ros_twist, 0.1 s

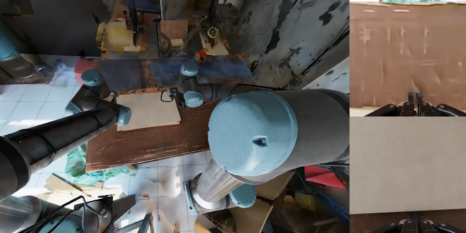R 496 -197 37, 0 2 -100, 100 -2 0, 6. L 500 186 30, 0 -2 -100, 100 -1 0, 7. Camera 81 -1 757, 43 -19 -89, -21 -97 10

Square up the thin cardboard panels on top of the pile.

right_twist: {linear: {x: 0.001, y: -0.004, z: -0.003}, angular: {x: 0.00, y: 0.00, z: 0.00}}
right_gripper: {position: 0.030}
left_twist: {linear: {x: -0.004, y: -0.009, z: -0.002}, angular: {x: 0.00, y: 0.00, z: 0.00}}
left_gripper: {position: 0.031}
